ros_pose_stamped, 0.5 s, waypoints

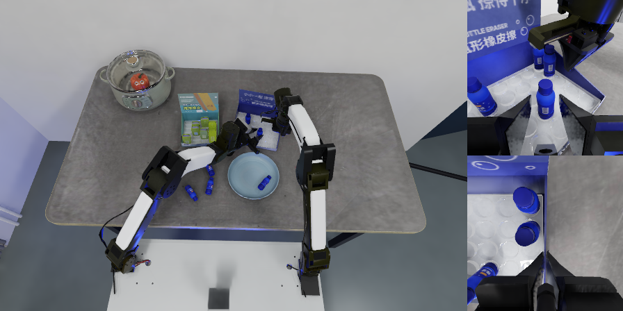R 512 -234 39, 20 -5 -98, -22 -97 0, 2. L 498 -141 45, 56 -73 -38, -79 -61 0, 34. Camera -106 -33 981, 47 -1 -88, 2 -100 2
right_pose: {position: {x: 0.5124, y: -0.2342, z: 0.0392}, orientation: {x: 0.988, y: -0.112, z: 0.101, w: 0.014}}
right_gripper: {position: 0.0018}
left_pose: {position: {x: 0.4980, y: -0.1414, z: 0.0449}, orientation: {x: 0.745, y: -0.365, z: 0.500, w: 0.248}}
left_gripper: {position: 0.0340}

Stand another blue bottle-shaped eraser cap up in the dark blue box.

right_pose: {position: {x: 0.5123, y: -0.2343, z: 0.0393}, orientation: {x: 0.988, y: -0.112, z: 0.100, w: 0.014}}
right_gripper: {position: 0.0005}
left_pose: {position: {x: 0.4116, y: -0.0523, z: 0.0813}, orientation: {x: 0.886, y: -0.289, z: 0.284, w: 0.225}}
left_gripper: {position: 0.0354}
